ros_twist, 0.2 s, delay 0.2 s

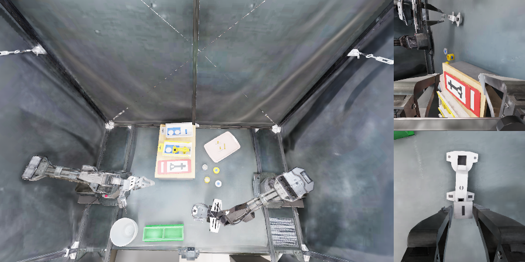R -138 -88 56, 8 39 -92, 98 -18 1, 24. L -6 222 179, 0 -81 -58, 0 58 -81, 62. Camera -164 1 1135, 44 -2 -90, 1 -100 3

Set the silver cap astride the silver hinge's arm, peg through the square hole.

right_twist: {linear: {x: -0.003, y: 0.012, z: -0.023}, angular: {x: 0.04, y: -0.01, z: -0.09}}
right_gripper: {position: 0.000}
left_twist: {linear: {x: 0.000, y: 0.000, z: 0.000}, angular: {x: 0.00, y: 0.00, z: 0.00}}
left_gripper: {position: 0.062}
